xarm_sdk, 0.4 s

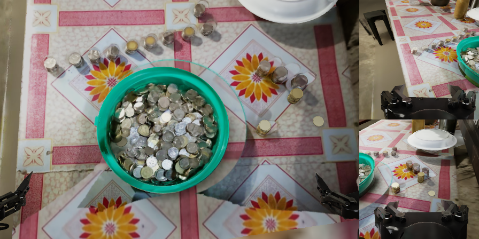R 291 -324 119, 78 22 -59, 27 -96 -1, 88. L 296 323 119, 78 -22 -59, -26 -97 2, 88. Camera 115 -11 989, 31 0 -95, -1 -100 0
right.set_servo_cartesian([290.7, -323.9, 119.0, -178.8, -54.1, 14.4])
right.set_gripper_position(850)
left.set_servo_cartesian([296.2, 322.9, 118.9, 177.9, -54.1, -13.2])
left.set_gripper_position(850)

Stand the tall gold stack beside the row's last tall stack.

right.set_servo_cartesian([330.2, -308.3, 111.0, -180.3, -53.5, 8.0])
right.set_gripper_position(785)
